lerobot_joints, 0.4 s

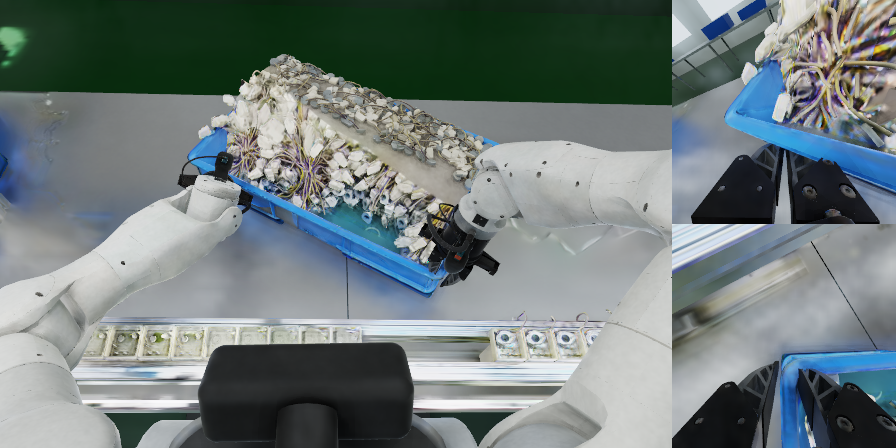R joints -148 54 109 -92 18 -35 38, 382 -236 80, -18 18 -97, 52 85 6, 17. L joints 37 -53 -18 -78 -73 33 44, 619 223 57, 75 16 -64, -9 -94 -34, 0. Camera -5 -6 850, 55 -3 -84, -1 -100 3
{"right_j1.pos": -147.9, "right_j2.pos": 54.2, "right_j3.pos": 109.2, "right_j4.pos": -91.9, "right_j5.pos": 18.0, "right_j6.pos": -34.8, "right_j7.pos": 37.9, "right_grip.pos": 22, "left_j1.pos": 37.2, "left_j2.pos": -53.2, "left_j3.pos": -17.7, "left_j4.pos": -77.6, "left_j5.pos": -72.9, "left_j6.pos": 33.1, "left_j7.pos": 44.3, "left_grip.pos": 0}

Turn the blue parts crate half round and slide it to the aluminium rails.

{"right_j1.pos": -147.7, "right_j2.pos": 53.6, "right_j3.pos": 108.6, "right_j4.pos": -91.7, "right_j5.pos": 18.6, "right_j6.pos": -35.5, "right_j7.pos": 38.2, "right_grip.pos": 17, "left_j1.pos": 37.2, "left_j2.pos": -53.8, "left_j3.pos": -17.7, "left_j4.pos": -76.8, "left_j5.pos": -72.4, "left_j6.pos": 33.7, "left_j7.pos": 44.2, "left_grip.pos": 0}
